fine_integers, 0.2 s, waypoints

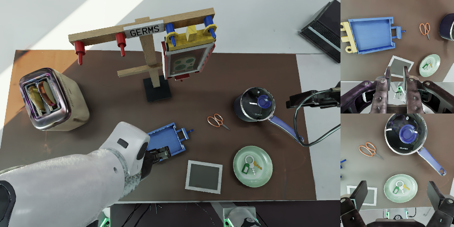R 555 -386 369, 1 -5 -100, -1 -100 5, 88. L 415 26 317, 5 -38 -92, 31 -87 37, 24. Camera 470 4 763, 15 -2 -99, 0 -100 2
55483,-38588,36928,30892,-124,196,8845,41517,2566,31714,27136,4482,-135,2428

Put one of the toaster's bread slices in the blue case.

55481,-38590,36932,30892,-124,196,8855,42144,2942,33298,27360,4141,431,2445
